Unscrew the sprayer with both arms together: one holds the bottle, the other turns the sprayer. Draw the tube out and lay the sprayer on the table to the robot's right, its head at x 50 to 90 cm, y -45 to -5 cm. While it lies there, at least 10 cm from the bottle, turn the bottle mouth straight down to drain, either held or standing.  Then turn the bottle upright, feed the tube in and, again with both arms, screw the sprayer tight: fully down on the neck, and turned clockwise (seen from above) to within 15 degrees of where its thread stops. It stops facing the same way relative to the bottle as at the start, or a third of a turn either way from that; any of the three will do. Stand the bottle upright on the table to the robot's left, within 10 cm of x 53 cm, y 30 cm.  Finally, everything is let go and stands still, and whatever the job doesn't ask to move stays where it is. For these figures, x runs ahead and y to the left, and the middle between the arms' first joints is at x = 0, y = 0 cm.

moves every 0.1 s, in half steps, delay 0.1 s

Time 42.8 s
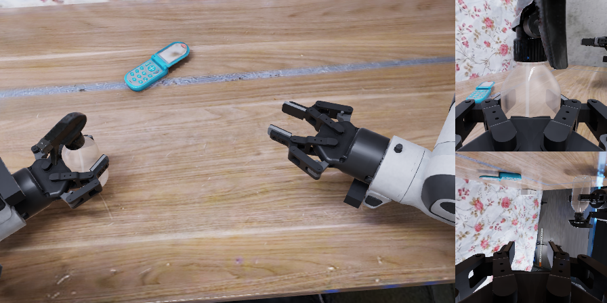C557 R526648362412500547453500412044e582540280 L452669361578500563563499422044e432560282

L498518502
L498514502
L498510500
L498512500
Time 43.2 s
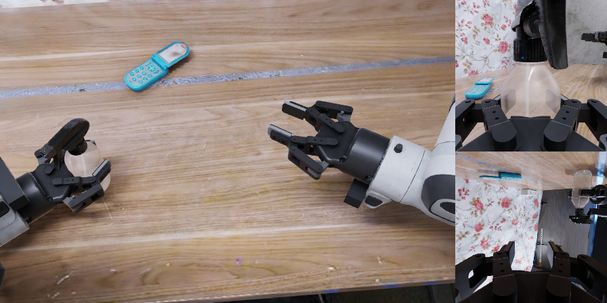C557 R526648362412500547453500412044e582540280 L452673361578500562562499422044e432563284

L498514500
L498510502
L500504500
hold
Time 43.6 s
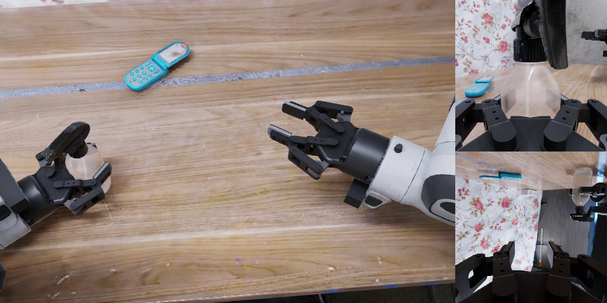C557 R526648362412500547453500412044e582540280 L452675361578499562562499422044e431565284

hold
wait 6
L498502500500500502514
L498502500500500502510
L498502500500500500520
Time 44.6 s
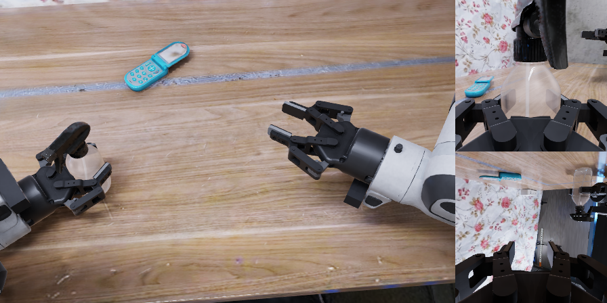C557 R526648362412500547453500412044e582540280 L452675361578500563563499422047e431565284

L498498500500500498514
L498494500500500498521
L496496500500500500514
L496496498500500500519
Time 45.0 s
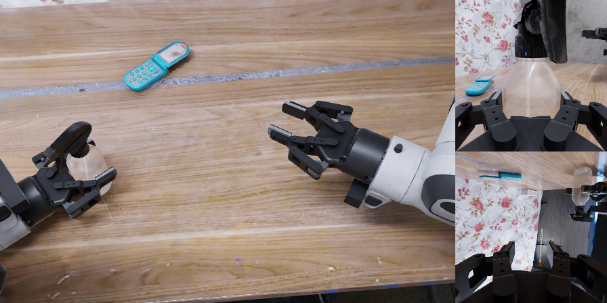C557 R526648362412500547453500412044e582540280 L451675361578500563563499422070e431565285

L494500494500500500511
L479492480
L464486469
L453478462
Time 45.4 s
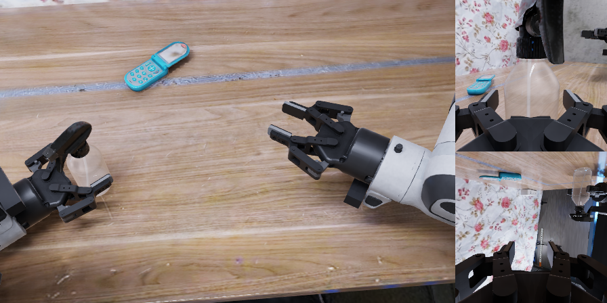C557 R526648362412500547453500412044e582540280 L449675359578500563563499422085e430564284

L459480465
L470484472
L480488478
L481490483
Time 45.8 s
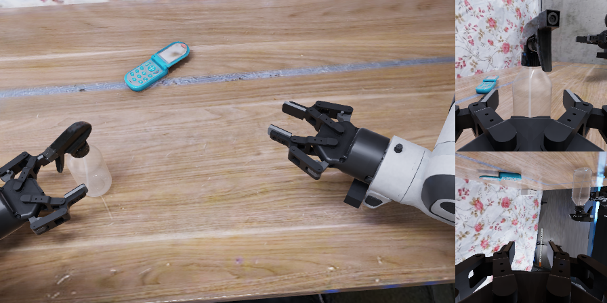C557 R526648362412500547453500412044e582540280 L441671352578500563563499422085e427562280

L483492485
L487494487
L491494489
L491492489
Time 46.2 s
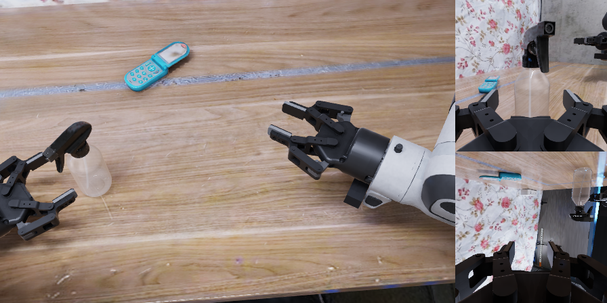C557 R526648362412500547453500412044e582540280 L437670350578500563563499422085e426561279

L489492489
L489494489
L493496491
L498496496
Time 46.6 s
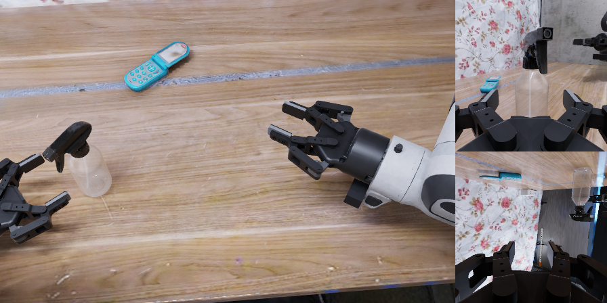C557 R526648362412500547453500412044e582540280 L435669348578500563563499422085e425560278

hold
hold
hold
hold
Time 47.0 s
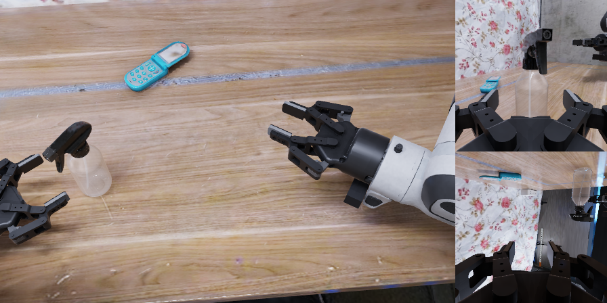C557 R526648362412500547453500412044e582540280 L435669348578500563563499422085e425560277

hold
hold
hold
hold
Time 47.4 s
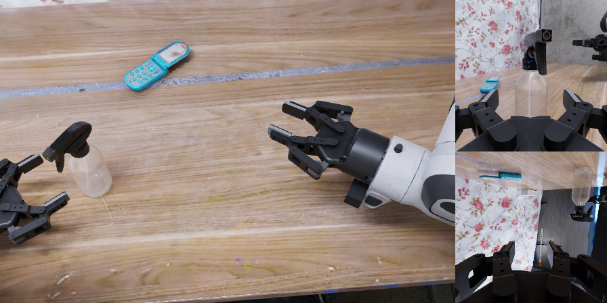C557 R526648362412500547453500412044e582540280 L435669348578500563563499422085e425560277

hold
hold
hold
hold
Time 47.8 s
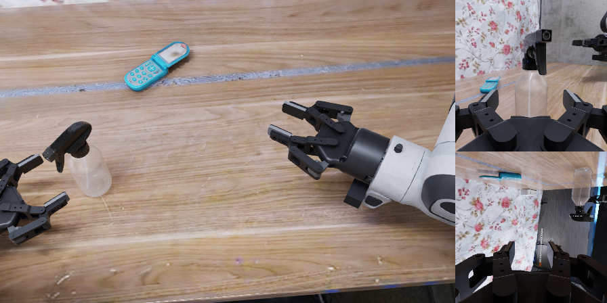C557 R526648362412500547453500412044e582540280 L435669348578500563563499422085e425560277

done
